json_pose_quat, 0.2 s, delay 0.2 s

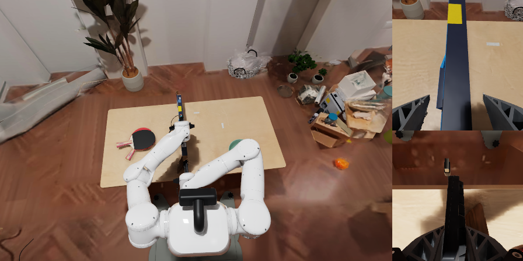R 289 44 119, 44 4 -90, -7 100 0, 20. L 603 69 156, 61 4 -79, 8 -100 1, 57. Camera -89 20 1301, 50 -3 -87, -4 -100 1
{"right": {"position": [0.289, 0.044, 0.119], "rotation": [0.228, -0.036, 0.973, 0.010], "gripper": 0.020}, "left": {"position": [0.603, 0.069, 0.156], "rotation": [0.010, -0.945, -0.038, -0.325], "gripper": 0.057}}

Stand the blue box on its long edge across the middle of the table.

{"right": {"position": [0.287, 0.045, 0.119], "rotation": [0.225, -0.037, 0.974, 0.010], "gripper": 0.000}, "left": {"position": [0.621, 0.070, 0.129], "rotation": [0.014, -0.945, -0.036, -0.324], "gripper": 0.013}}
